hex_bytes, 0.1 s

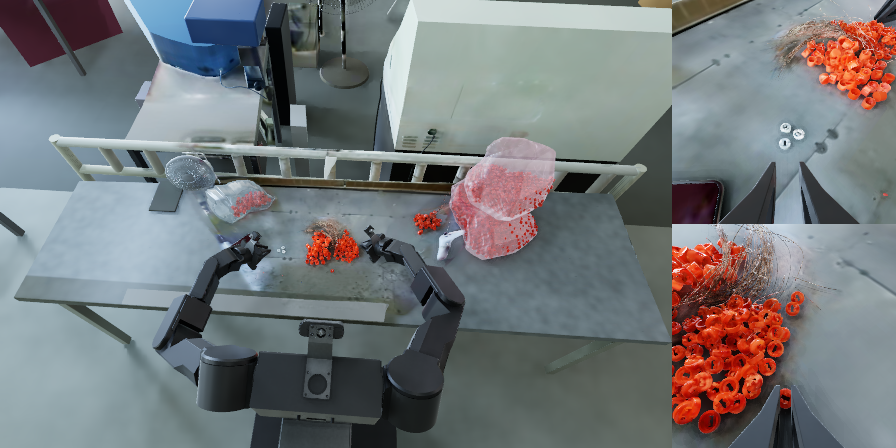R 121 1303 757, -62 61 49, 63 1 78, 7. L -248 1249 702, 63 55 54, 65 0 -76, 16. Camera 1316, 1 84 55, 100 -1 0

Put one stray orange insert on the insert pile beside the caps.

7F67F680C80D817809C6A800800800800800800D50
